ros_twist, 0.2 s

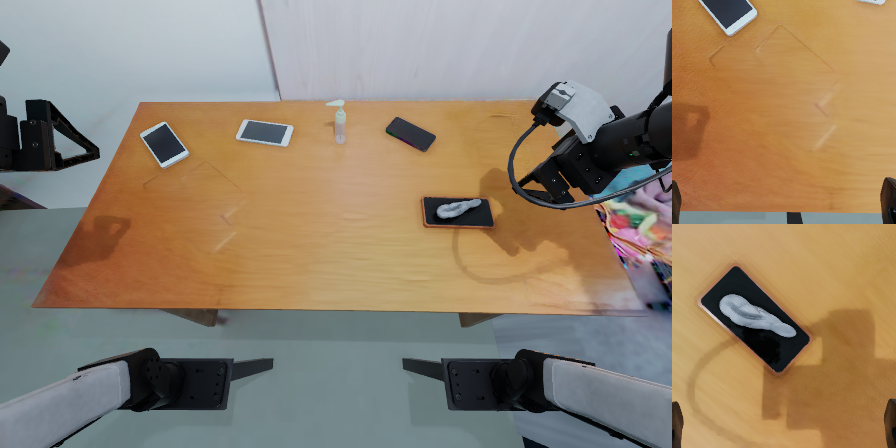R 311 -320 225, 38 16 -91, 67 -73 15, 98. L 266 345 319, 48 0 -88, 3 -100 2, 98. Camera 54 -3 565, 43 1 -90, 0 -100 -1

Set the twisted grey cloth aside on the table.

right_twist: {linear: {x: 0.032, y: 0.030, z: -0.075}, angular: {x: -0.13, y: -0.02, z: 0.68}}
right_gripper: {position: 0.098}
left_twist: {linear: {x: 0.000, y: 0.000, z: 0.000}, angular: {x: 0.00, y: 0.00, z: 0.00}}
left_gripper: {position: 0.098}
